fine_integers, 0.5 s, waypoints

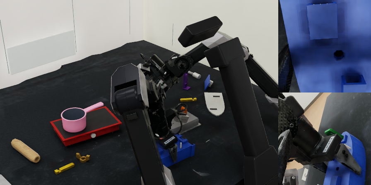R 356 52 151, -30 95 -5, 60 15 -78, 93. L 228 93 33, -5 -25 -97, -99 13 1, 91. Camera -491 881 843, 64 -60 -49, -68 -73 0
35577,5165,15057,-14357,-7594,-2797,9311,22787,9257,3257,19305,-22050,2359,9061

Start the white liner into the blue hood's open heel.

35292,-298,14218,-15973,-9521,-5274,9377,23101,10049,6977,19305,-22024,2576,9150
